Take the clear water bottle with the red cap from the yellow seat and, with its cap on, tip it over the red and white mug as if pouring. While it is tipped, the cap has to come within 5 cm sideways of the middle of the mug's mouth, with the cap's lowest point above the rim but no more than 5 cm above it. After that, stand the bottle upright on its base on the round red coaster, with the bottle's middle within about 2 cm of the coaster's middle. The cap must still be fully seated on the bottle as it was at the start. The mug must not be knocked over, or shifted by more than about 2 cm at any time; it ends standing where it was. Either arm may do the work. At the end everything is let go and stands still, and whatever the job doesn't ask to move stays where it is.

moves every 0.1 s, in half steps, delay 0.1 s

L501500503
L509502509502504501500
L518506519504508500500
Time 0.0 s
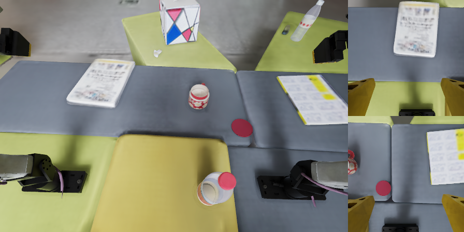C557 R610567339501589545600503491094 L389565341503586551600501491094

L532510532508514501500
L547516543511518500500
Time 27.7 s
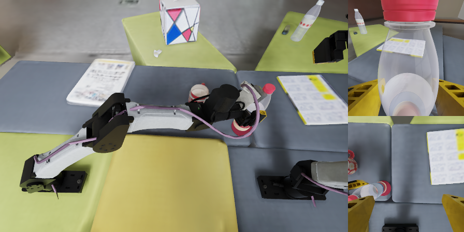C557 R610567339501589545600503491094 L579610332595514529529501404064

L509490489507502494490
L509490491506500496490
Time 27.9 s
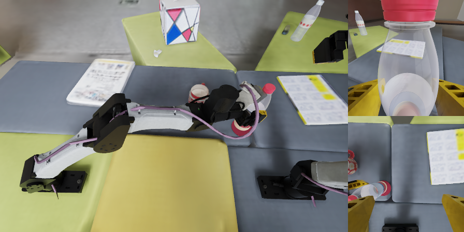C557 R610567339501589545600503491094 L580611332595514528529501404064

L507484490506500496490
L507482490506500496490
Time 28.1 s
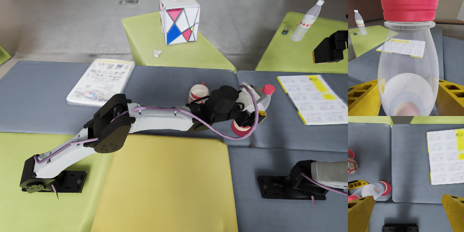C557 R610567339501589545600503491094 L580611332595514528528501404064

L507482490506500496490
L507484490506500496490
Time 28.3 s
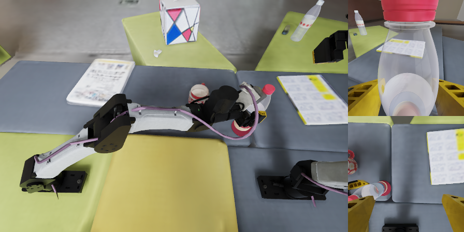C557 R610567339501589545600503491094 L580611332595513528528501404064

L506484492505500498490
L506486496
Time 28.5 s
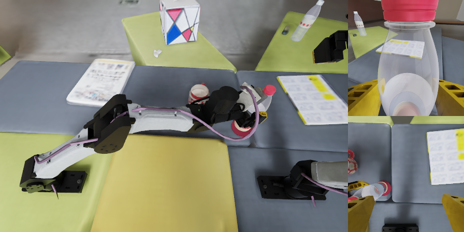C557 R610567339501589545600503491094 L580610330595513528527502404064

L504488502
L499492506
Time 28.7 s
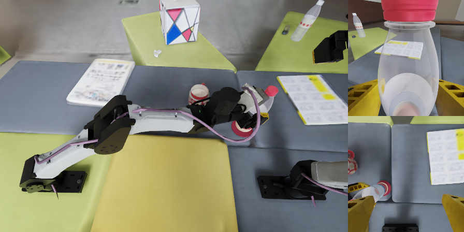C557 R610567339501589545600503491094 L581609330596511527527503404064

L497500507
L498502505
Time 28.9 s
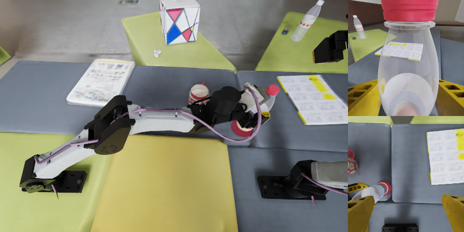C557 R610567339501589545600503491094 L581608330596511527527503404064

L498502505
L498502504
L498502504
hold
L500512500
L501518498
L500522500
L500526500
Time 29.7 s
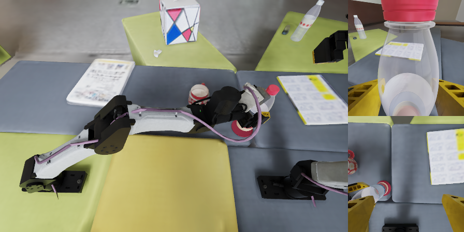C557 R610567339501589545600503491094 L581609330595511528527503404064

L500530500
L500528500
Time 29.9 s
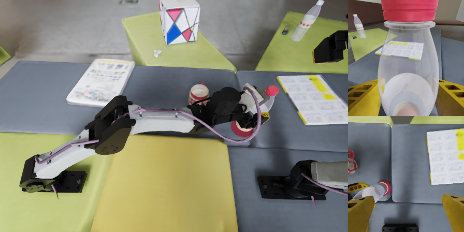C557 R610567339501589545600503491094 L581610330595512528527503404064

L498526499
L498522499
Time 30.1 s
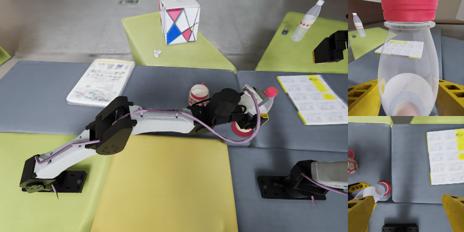C557 R610567339501589545600503491094 L581612330595513528527503404064

L498518499
L498518499
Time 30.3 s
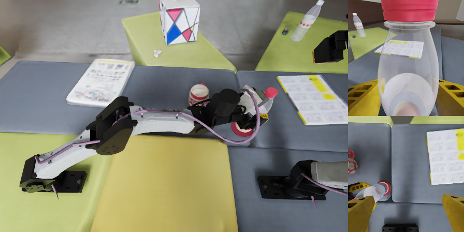C557 R610567339501589545600503491094 L581611330595512528527503404064

L498522499
L498524499
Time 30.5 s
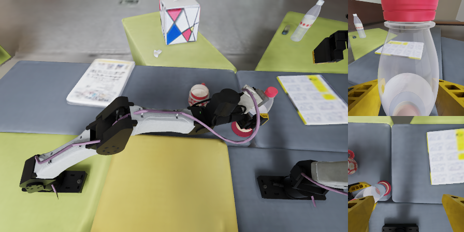C557 R610567339501589545600503491094 L581611330595511528527503404064

L497522501
L497522501
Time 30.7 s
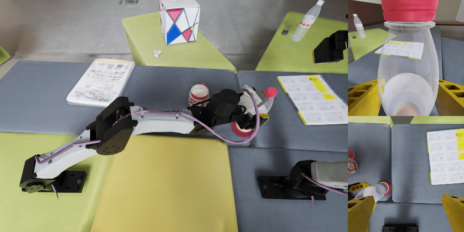C557 R610567339501589545600503491094 L581612330595511528527503404064

L498514499
L498506499
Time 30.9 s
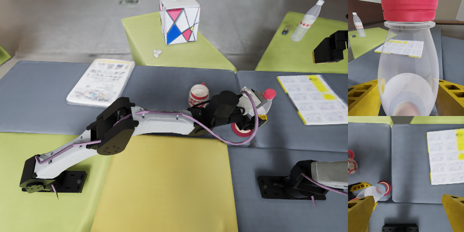C557 R610567339501589545600503491094 L581613330595511528527503404064

L498506499
L500506500
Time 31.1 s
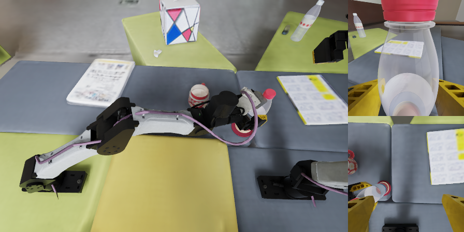C557 R610567339501589545600503491094 L581613330596511528527503404064

L500506500
L501506498
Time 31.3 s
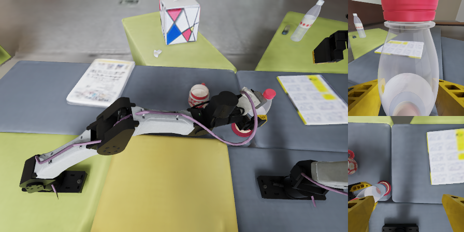C557 R610567339501589545600503491094 L581613330596511528527503404064

L500506500
L500506500
L500506500
L500506500
L500506500
L500506500499500502530
L500506500499500502530
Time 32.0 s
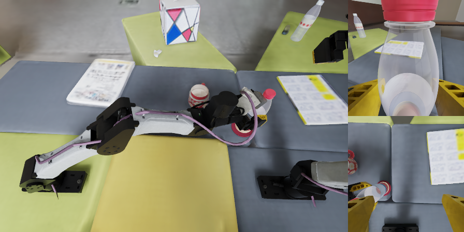C557 R610567339501589545600503491094 L581613330596511528528503404067

L500506500499500502526
L500506500
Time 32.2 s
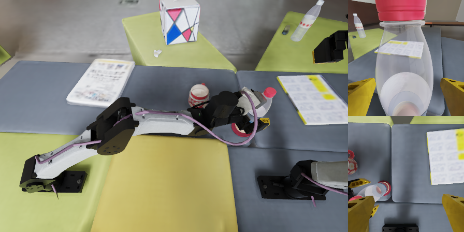C557 R610567339501589545600503491094 L581613330596510528528503404093

L500506500
L500506500
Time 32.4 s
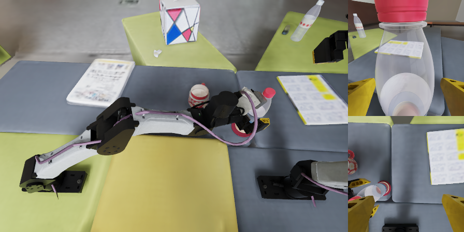C557 R610567339501589545600503491094 L581613330596510528528503404093

L500504500
L483478495
L465454489
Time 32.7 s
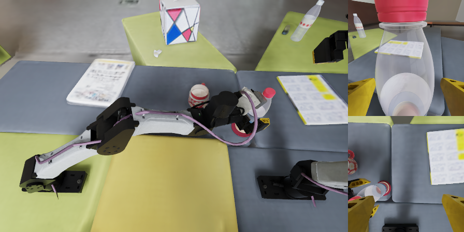C557 R610567339501589545600503491094 L581613330595511528527503404093

L438416481
L424354475503500493500
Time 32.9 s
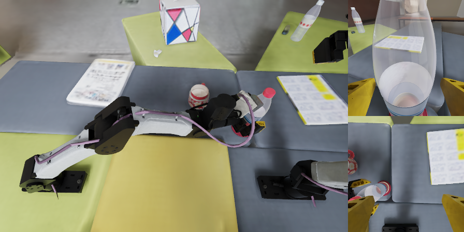C557 R610567339501589545600503491094 L576620328594519527527503404093

L445334482505500483500
L471352492507500479500
